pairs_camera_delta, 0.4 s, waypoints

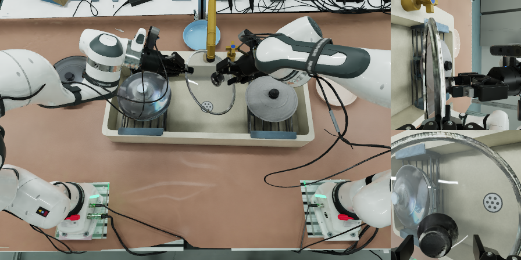R 100 -192 875, -62 23 75, 78 23 58, 74. L -20 -213 831, 92 15 35, 38 -29 -88, 5. Camera 1035, -2 -32 -95

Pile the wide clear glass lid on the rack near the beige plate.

R: position x=-7 y=-5 z=-3 rotation rx=+0.7 ry=-0.5 rz=+0.2 grip=-1 | L: grip=-5
